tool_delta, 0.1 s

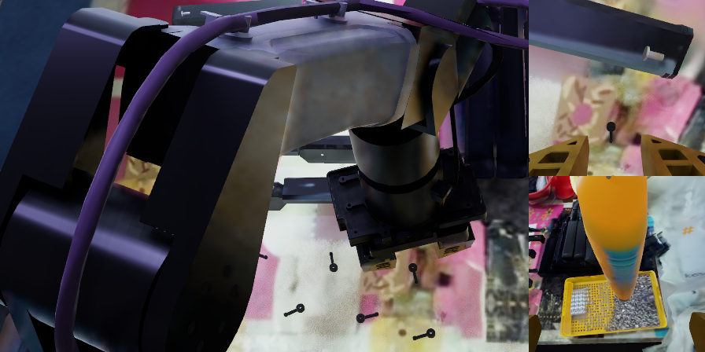R 254 402 271, 10 56 82, 99 1 -12, 93. L -7 683 399, 2 100 5, 99 -3 14, 29. Camera 714, -15 81 57, 98 18 0

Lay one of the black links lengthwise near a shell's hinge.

R500500500 L492497520505494499501
